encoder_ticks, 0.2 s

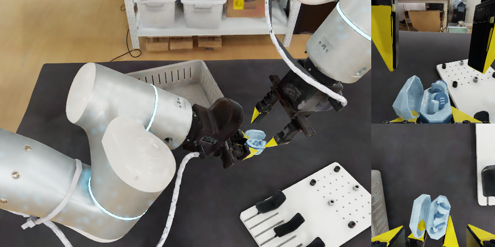R joints 0 -67 41 58 121 171 -69, 502 -111 195, 3 38 -92, -93 -33 -16, 56. L joints -1 -52 -14 129 -23 99 97, 501 -91 141, 14 -80 -58, -98 -17 0, 23. Camera 101 47 681, 66 0 -75, -1 -100 -1
2043,1288,2513,2705,3428,3999,1266,56,2040,1461,1890,3521,1784,3177,3150,23

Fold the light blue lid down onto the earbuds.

2052,1275,2496,2664,3444,4024,1304,57,2040,1461,1890,3521,1784,3177,3150,0
